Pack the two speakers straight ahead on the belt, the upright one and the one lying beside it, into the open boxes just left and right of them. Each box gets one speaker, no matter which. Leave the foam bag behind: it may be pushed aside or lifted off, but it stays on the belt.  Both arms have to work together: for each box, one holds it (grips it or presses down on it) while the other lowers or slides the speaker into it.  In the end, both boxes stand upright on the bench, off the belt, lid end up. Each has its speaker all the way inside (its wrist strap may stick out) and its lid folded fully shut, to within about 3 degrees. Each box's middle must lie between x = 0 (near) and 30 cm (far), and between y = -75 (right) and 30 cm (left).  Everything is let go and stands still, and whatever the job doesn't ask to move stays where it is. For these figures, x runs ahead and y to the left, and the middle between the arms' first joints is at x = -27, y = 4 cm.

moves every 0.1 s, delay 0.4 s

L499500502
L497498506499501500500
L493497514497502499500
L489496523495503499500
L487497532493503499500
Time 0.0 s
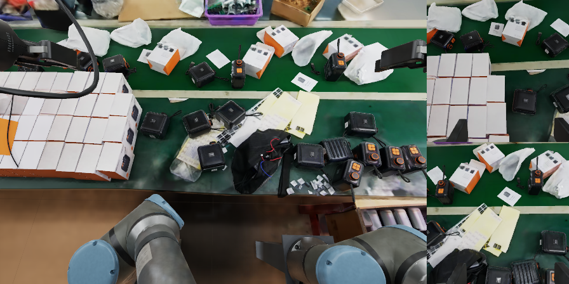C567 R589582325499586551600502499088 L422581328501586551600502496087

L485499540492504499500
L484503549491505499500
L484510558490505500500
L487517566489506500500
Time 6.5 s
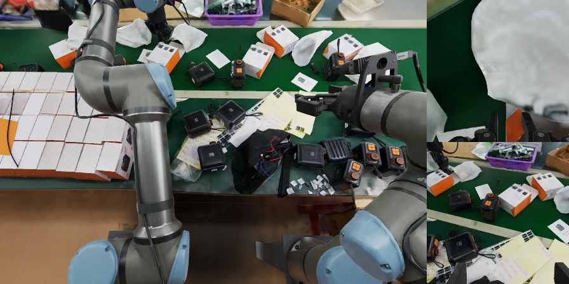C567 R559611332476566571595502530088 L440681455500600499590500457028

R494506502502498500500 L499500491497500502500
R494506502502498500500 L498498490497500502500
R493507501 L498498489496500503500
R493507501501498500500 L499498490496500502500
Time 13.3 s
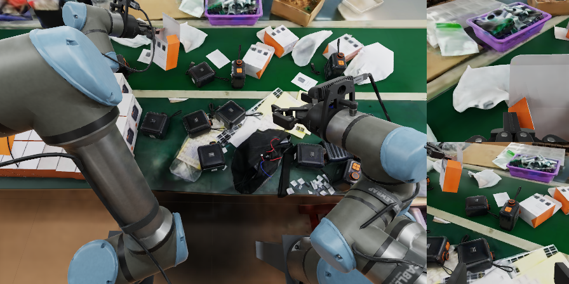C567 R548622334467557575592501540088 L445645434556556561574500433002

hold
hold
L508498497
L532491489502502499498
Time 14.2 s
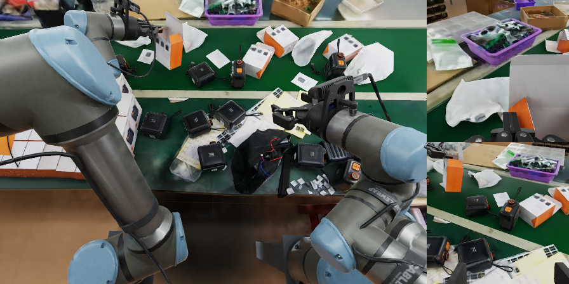C567 R548622334467557575592501540088 L455642431560551562572500430002

L580475436505510493498
L584473421505512492498
L573477429504511493498
L559479431504510494498
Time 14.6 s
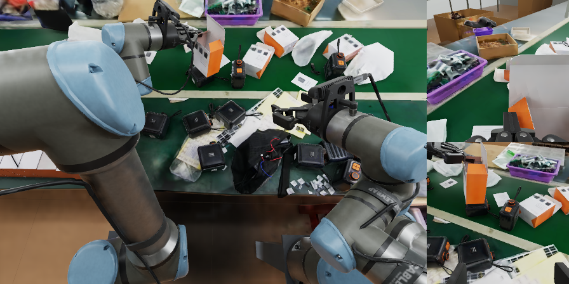C567 R548622334467557575592501540088 L497631407574538556560500420002

L553481429503510494498
L561479415503511493498
L535486446502507496498
L515493475501503498498
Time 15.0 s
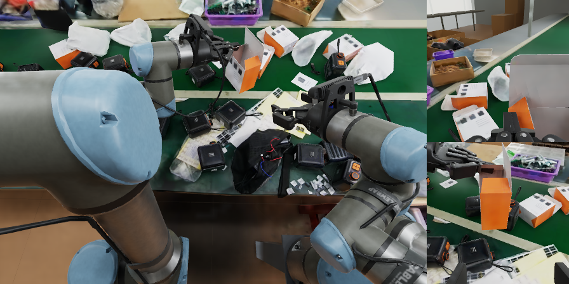C567 R548622334467557575592501540088 L520624386582530548551500414002

L504497493
L501499498
hold
hold
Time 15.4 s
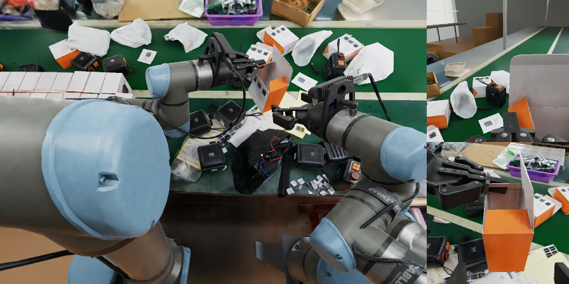C567 R548622334467557575592501540088 L537618363589523540541500409002

hold
R497502504
R492508515501500500500
R487517527
R486524534
R488526531
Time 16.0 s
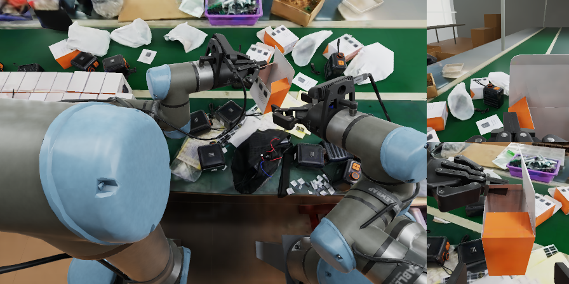C567 R548622334467557575592501540088 L537618363589523540541500409002

R492520522
R497510510
R500502503
hold
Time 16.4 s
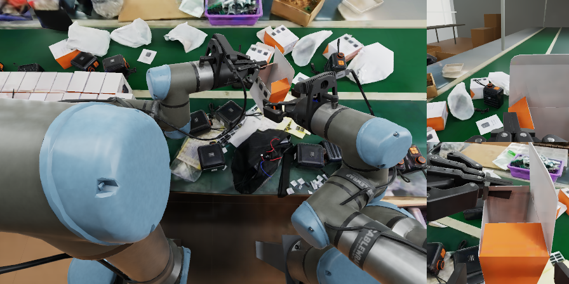C567 R543630345467557575592500540088 L537618363589523540541500409002

hold
hold
R500500501501500500460
R500500501501500500460
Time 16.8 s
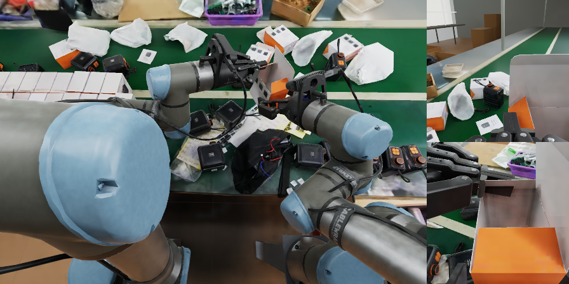C567 R542632347467557575592500540088 L537618362589523540541500409002

R500500500501500500460
R500501499500500499460
R500501499500500499460
R500501500500500500460
R500501500500500500460
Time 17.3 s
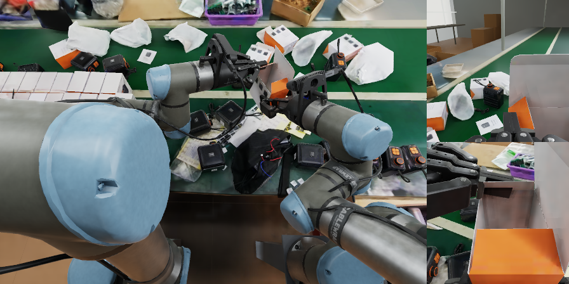C567 R542632348467556576592500540061 L537618363589523540541500409002

hold
L500500500500500500535
L500500500500500500535
L500500500500500500534
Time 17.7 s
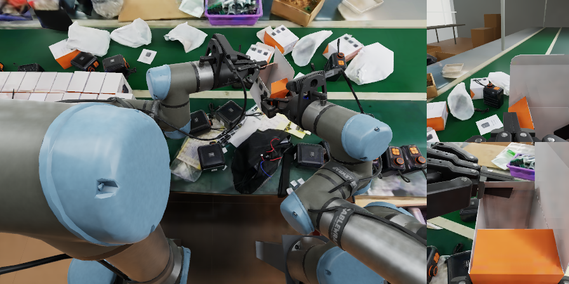C567 R542632347467556576592500540061 L537618362589523540541500409002

L500500500500500500523
L500500500500500500511
hold
hold
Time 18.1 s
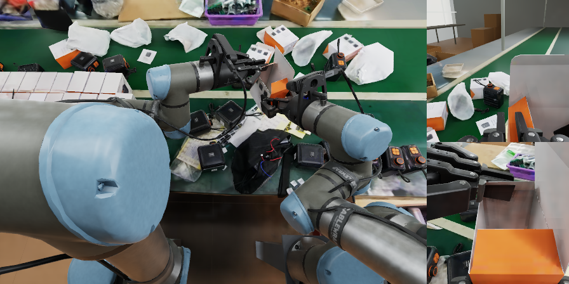C567 R542632347467556576592499540061 L537618362589523540541500409026

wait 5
L500494501500500502500
L501489501499500503500
L503485501498500506500
L504486501497500506500
L507488502497500509500
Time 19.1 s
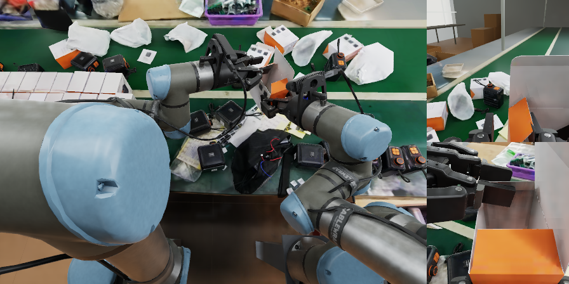C567 R542632347467556576592499540061 L537618362589523540541500409037

L510491504496500510500
L513492504496500511500
L512492504495500511500
L512492503495500512500
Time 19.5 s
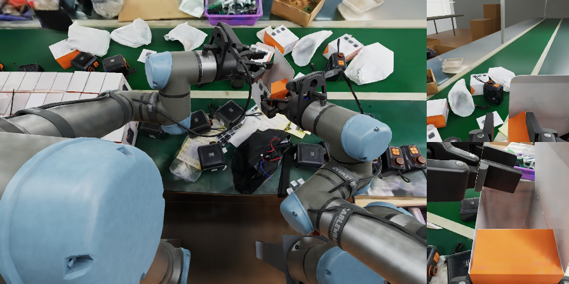C567 R542632347467556576592499540061 L538613363587531539541500409037

L511491503495500512500
L507489503494500514500
L503487504493500517500
L500486504493500519500
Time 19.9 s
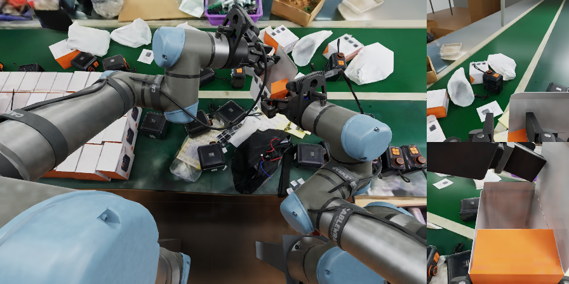C567 R542632347467556576592499540061 L543610364581546536541500409037

L499486504493500519500
L497488506493500517500
L496489508493500517500
L495493510493500516500
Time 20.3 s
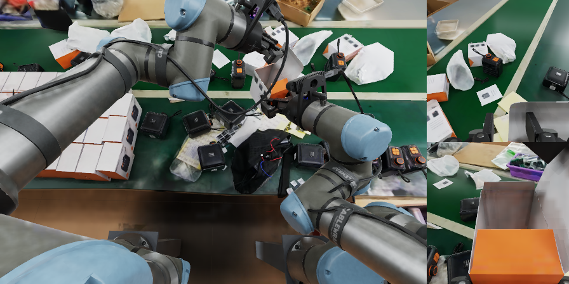C567 R542632347467556576592499540061 L544606366570564531541500409037

L495492511493500516500
L495493511493500515500
L495493511493500515500
L494494511494500515500
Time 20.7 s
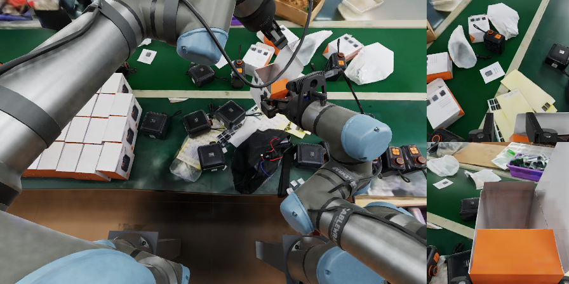C567 R542632347467556576592499540061 L543601368554581525541501409037

L494493512494500516500
L494493511494500516500
L495493511493500516500
L497496507495500510500
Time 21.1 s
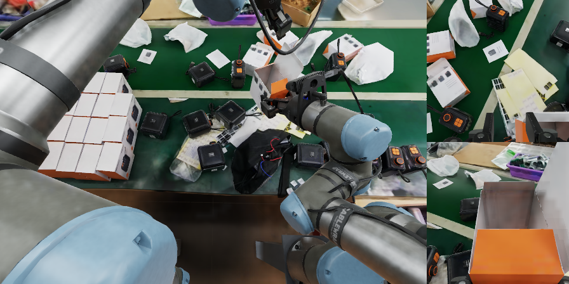C567 R542632347467556576592499540061 L541598372537591517541501409037

L499500503498500504500
L500502500
hold
hold
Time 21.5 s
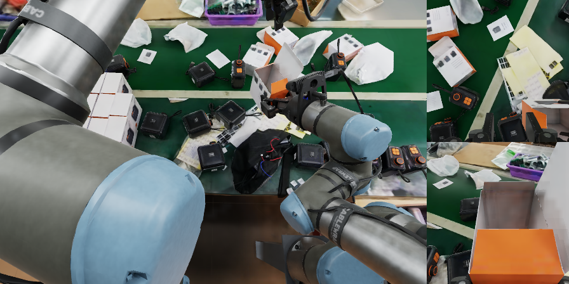C567 R542632347467556576592499540061 L539594376520598510541501409037

hold
hold
L498508506500501501500
L495529522500505504500
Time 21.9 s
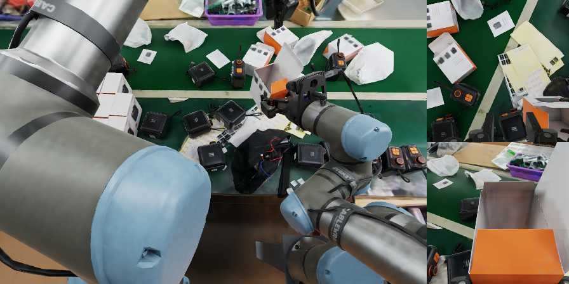C567 R542632347467556576592499540061 L539595376520597510541501409037

L488558543499511507500
L481585559498517510500
L475601564498520511500
L471608560497521511500
L469604551496520510500
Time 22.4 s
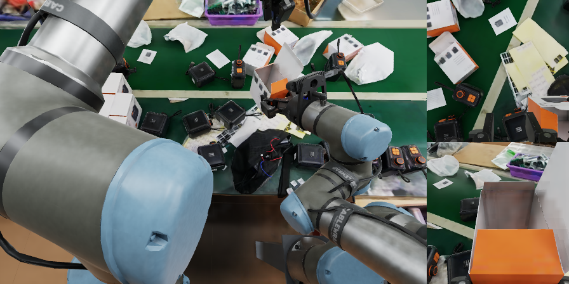C567 R542632347467556576592499540061 L537604383516598509535503406037

L472587539496516508500
L481558524498511505500
L491526510499505502500
L497507503
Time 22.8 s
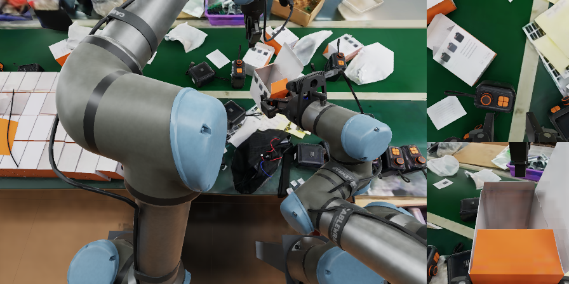C567 R542632347467556576592499540061 L527641404505600502510502400037

L499502500
L500502500
hold
hold
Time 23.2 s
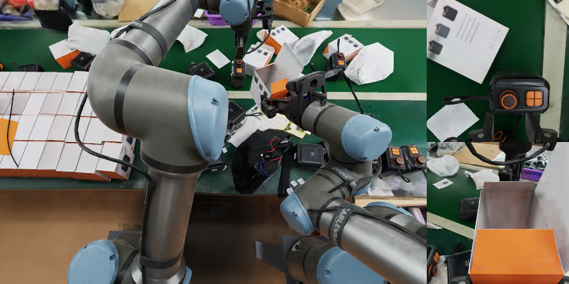C567 R542632347467556576592499540061 L522655410500600500500500400037

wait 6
L503511500
L508530499
L510538498500499500500
L506525498
L502507500
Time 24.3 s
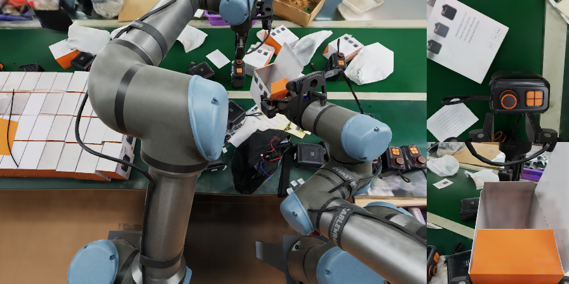C567 R542632347467556576592499540061 L522656410500600500500500400037

hold
hold
hold
hold
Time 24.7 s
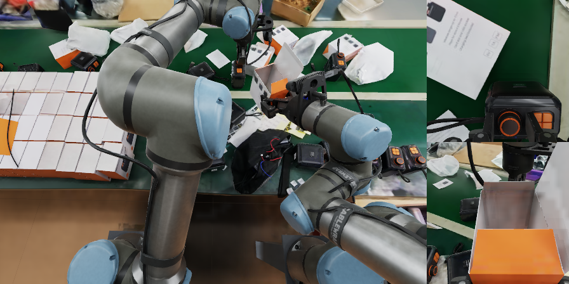C567 R542632347467556576592499540061 L525666410500600500501500400037

L500500500500500500463
L500500500500500500463
L500500500500500500464
L500500500500500500475
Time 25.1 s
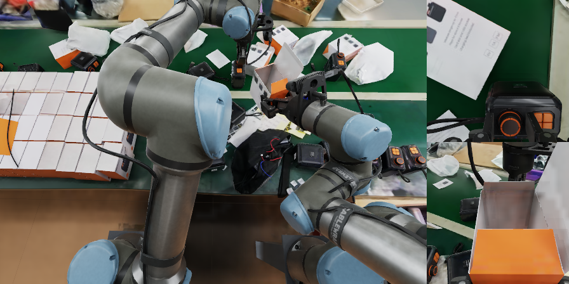C567 R542632347467556576592499540061 L525666410500600500501500400037

L500494500500500500475
L500488500500500500475
L500483500
L500481500
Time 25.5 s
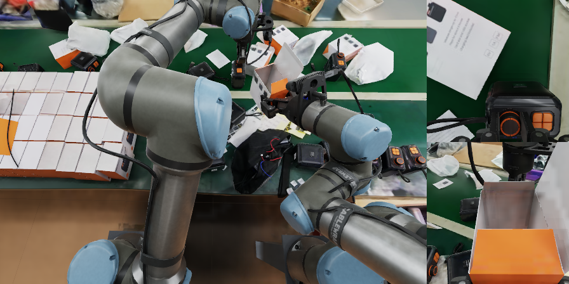C567 R542632347467556576592499540061 L525666410500600500501500400025

L500480500
L500480501
L500486501
L500492501
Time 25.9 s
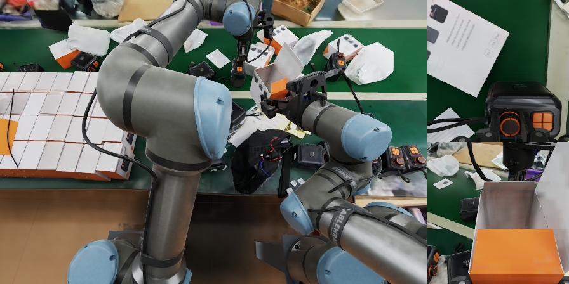C567 R542632347467556576592499540061 L525662410500600499501499400025

L500496500
L500497500
L500497500
L500497500
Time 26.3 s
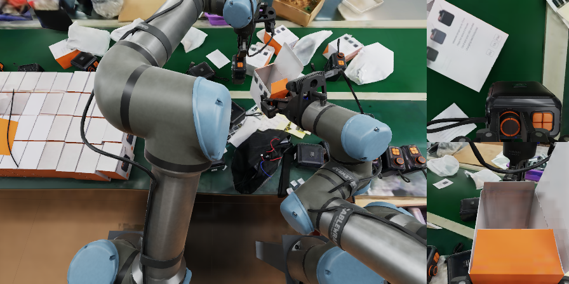C567 R542632347467556576592499540061 L525658410500600499501499400025

L500496500
L500496500
L500498500
hold
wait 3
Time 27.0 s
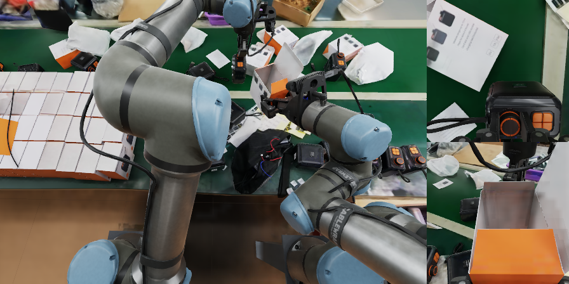C567 R542632347467556576592499540061 L525658410500600499501499400025

L499481496501497499490
L497437484502490495490
L494384464503482490490
L489348442503475486490
L492397457502483490490
L490403450501483490490
L490413447500485490490
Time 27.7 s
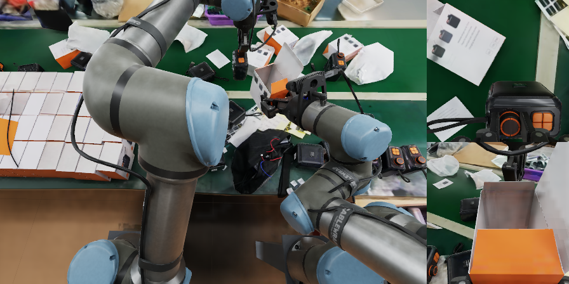C567 R542632347467556576592499540061 L524638404506600502511501401025

L489411443500484490490
L495460472500493495490
L499492494
hold
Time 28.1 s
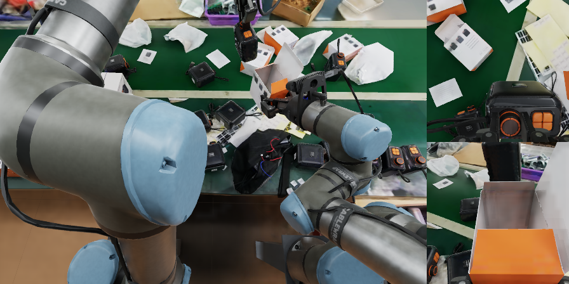C567 R542632347467556576592499540061 L521596384519598507535500406025

hold
hold
L511502486
L533506453
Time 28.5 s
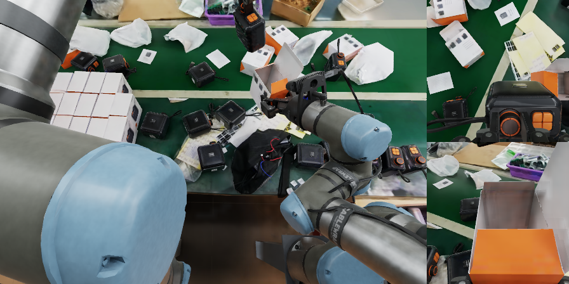C567 R542632347467556576592499540061 L520586377523597509541499409025

L549510421
L543509424
L521505459
L505501489
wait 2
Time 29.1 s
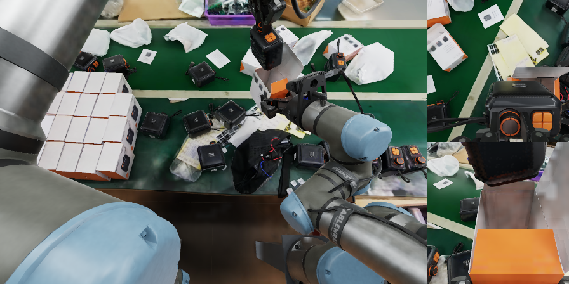C567 R542632347467556576592499540061 L534589356523597508541498409025

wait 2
L500505500
L500510501
L500513501
L500512502
L500508501
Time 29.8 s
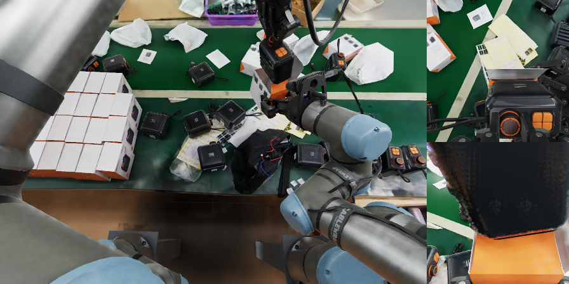C567 R542632347467556576592499540061 L535590353523597509541499409025

L500508501
L501509501
L500508501
L500507500
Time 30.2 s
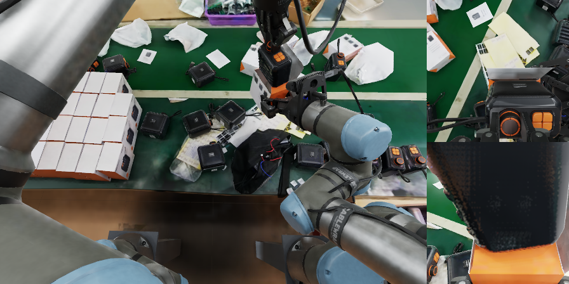C567 R542632347467556576592499540061 L535594354523597509541499409025

L500508500
L500506500
L501503500499500501490
L500503500499500502490
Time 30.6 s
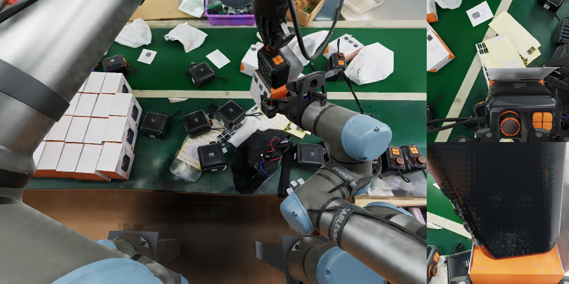C567 R542632347467556576592499540061 L535597354523597509541499409025

L501503500497500506490
L502504500496500508490
L504504501496500509490
L504505501497500507490
